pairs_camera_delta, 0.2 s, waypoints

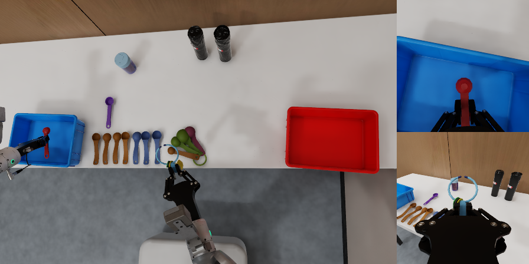R -60 94 676, -34 -82 45, 91 -41 -8, 11. L -521 22 908, 13 -32 94, 96 -18 -19, 12. Camera 861, -17 -18 -97

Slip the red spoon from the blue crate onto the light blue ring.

R: position x=+0 y=+0 z=+0 rotation rx=-0.4 ry=+0.2 rz=-0.3 grip=-11 | L: position x=+91 y=-9 z=-63 rotation rx=-5.4 ry=+22.5 rz=-17.9 grip=-12
